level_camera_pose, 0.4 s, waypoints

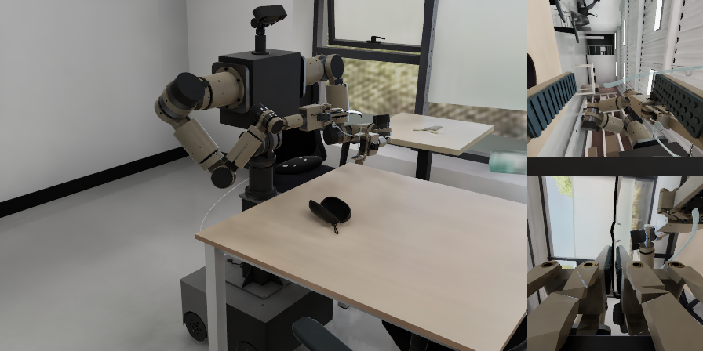R 272 462 1956, 74 0 67, 4 100 -5, 4. L 334 582 1898, -54 -17 -83, 9 -99 14, 76. Base. Head 0 54. Camera 822, 0 34 94, 100 0 0
R568615739574500567504600495004 L583645724446483417509401514076 B500500500 E500500

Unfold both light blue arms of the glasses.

R568615739574500567504600495000 L584645724448483416509401514076
